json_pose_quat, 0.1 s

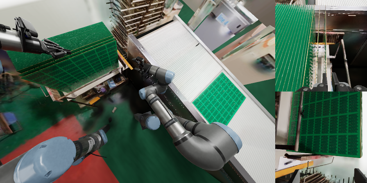R 512 -276 124, 74 50 -45, 41 19 89, 88. L 635 123 209, 19 -69 -70, -95 -31 4, 12. Camera 182 -100 674, 18 -23 -96, -32 -93 16
{"right": {"position": [0.512, -0.276, 0.124], "rotation": [0.230, 0.423, 0.738, 0.473], "gripper": 0.088}, "left": {"position": [0.635, 0.123, 0.209], "rotation": [0.242, 0.751, -0.535, 0.302], "gripper": 0.012}}

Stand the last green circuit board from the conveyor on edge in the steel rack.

{"right": {"position": [0.514, -0.280, 0.123], "rotation": [0.231, 0.426, 0.737, 0.471], "gripper": 0.087}, "left": {"position": [0.636, 0.123, 0.208], "rotation": [0.243, 0.751, -0.534, 0.302]}}
